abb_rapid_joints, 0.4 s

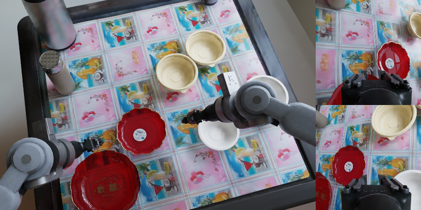R joints -40 30 -20 116 121 -41 46, 401 -149 107, 26 40 -88, 10 -92 -39, 29. L joints 56 -34 2 -119 -123 41 -54, 396 137 110, 30 -39 -87, -5 -92 39, 29. Camera 98 24 1038, 37 -9 -92, -25 -97 0
T_ROB_R: MoveAbsJ [-39.7,30.3,-20.1,115.6,121.5,-41.2,45.7], vmax, fine, tool0;
T_ROB_R: g_MoveTo 28.7;
T_ROB_L: MoveAbsJ [56.1,-34.2,2.3,-118.8,-122.8,41.0,-54.5], vmax, fine, tool0;
T_ROB_L: g_MoveTo 28.6;

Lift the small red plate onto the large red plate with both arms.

T_ROB_R: MoveAbsJ [-30.2,34.7,-30.9,109.3,124.4,-39.1,45.1], vmax, fine, tool0;
T_ROB_R: g_MoveTo 28.0;
T_ROB_L: MoveAbsJ [47.8,-38.1,11.2,-112.0,-125.6,39.6,-55.1], vmax, fine, tool0;
T_ROB_L: g_MoveTo 28.0;
